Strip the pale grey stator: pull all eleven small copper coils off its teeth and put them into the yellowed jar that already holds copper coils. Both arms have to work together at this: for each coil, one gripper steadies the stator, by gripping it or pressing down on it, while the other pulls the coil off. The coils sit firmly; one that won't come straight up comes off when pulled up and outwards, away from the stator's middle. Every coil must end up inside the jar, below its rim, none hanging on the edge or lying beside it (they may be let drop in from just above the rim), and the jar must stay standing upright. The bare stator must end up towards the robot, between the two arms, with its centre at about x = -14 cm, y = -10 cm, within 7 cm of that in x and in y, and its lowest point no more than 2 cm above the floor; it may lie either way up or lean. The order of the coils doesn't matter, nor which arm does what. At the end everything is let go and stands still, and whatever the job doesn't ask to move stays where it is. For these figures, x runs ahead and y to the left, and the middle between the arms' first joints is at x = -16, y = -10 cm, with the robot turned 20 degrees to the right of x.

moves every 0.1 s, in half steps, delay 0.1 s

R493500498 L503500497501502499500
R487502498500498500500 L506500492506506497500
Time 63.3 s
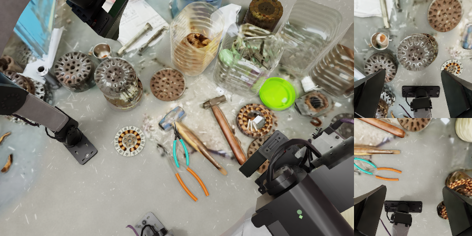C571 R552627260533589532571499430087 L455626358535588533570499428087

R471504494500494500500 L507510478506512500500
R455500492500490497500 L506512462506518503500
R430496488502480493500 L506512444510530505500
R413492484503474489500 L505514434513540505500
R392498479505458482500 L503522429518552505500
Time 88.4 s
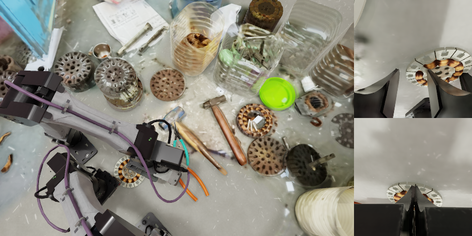C571 R455698262513599492421515559000 L472698281495599490456489411043

R499522499 L487508504501500507500
R499522499 L483508505501500507500
R499522499 L483508505503500506500
R499522499 L484508503503500506500
R499522499 L484508503
R499522499 L486508505
R499522499 L486508505
R499522499 L486508505
R499522499 L486508505
R499522499 L486508505
R499522499 L486508505
R499522499 L486508505
R499522499 L487508504
R499522499 L487508504
R499522499 L486508505
R499522499 L491496502499500499500
R499522499 L496486501499500493500
R499522499 L490484504499500493500
R499522499 L486480505498500491500
R499522499 L481482506
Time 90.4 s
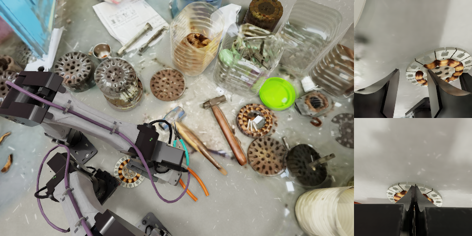C571 R455698262513599492421515559000 L472698281496599490456489411043

R499522499 L478484509499500499500
R499522499 L488490505501500501500
R499522499 L497496503501500504500
R499522499 L497498503
R499522499 L499502501501500507500
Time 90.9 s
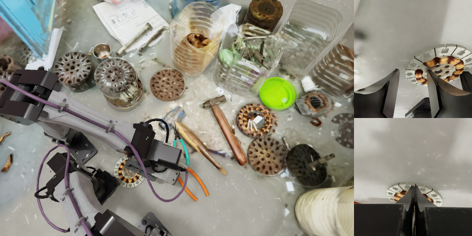C571 R455698262513599492421515559000 L471698281496599490456489411043

R499522499 L499506501501500507500
R499522499 L499508501502500509500
R499522499 L494508503503500506500
R499522499 L490506504
R499522499 L490506504
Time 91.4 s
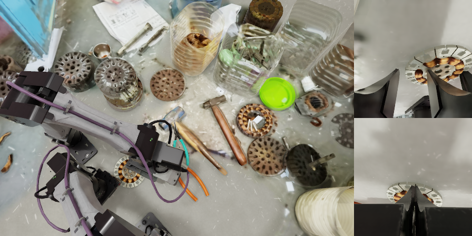C571 R455698262513599492421515559000 L471698281493599491457489411043

R499522499 L490506504
R499522499 L490506504
R499522499 L490506504
R499522499 L490506504
R499522499 L490506504
R499522499 L490506504
R499522499 L490506504
R499522499 L490506504
R499522499 L490506504
R499522499 L490506504
R499522499 L490506504
R499522499 L490506504
R499522499 L490506504500500503460
R499522499 L490506504500500503460
R499522499 L491508508504500502474
R500522497 L485510498500498506490
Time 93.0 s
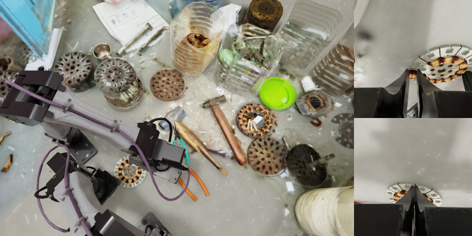C571 R455698263513599492421515560000 L472698282494599491457490411011

R500522497 L485510498500498506490
R500522497 L485510498500500506490
R500522497 L486506502
R500522497 L490502507
R500522497 L490494509
R500522497 L494486508
R500522497 L492476510
R500522497 L492466510
R500522497 L494466508
R499522499 L493468507
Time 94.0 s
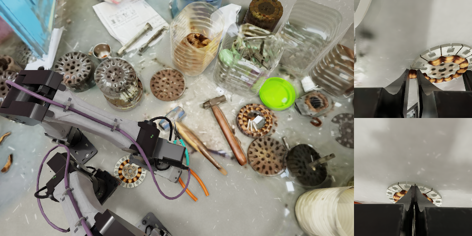C571 R455698263513599492421515560000 L472697283494599491457489410011

R500522497 L490472507
R500522497 L488474508
R500522497 L490474507
R500522497 L490474507
R500522497 L491474505
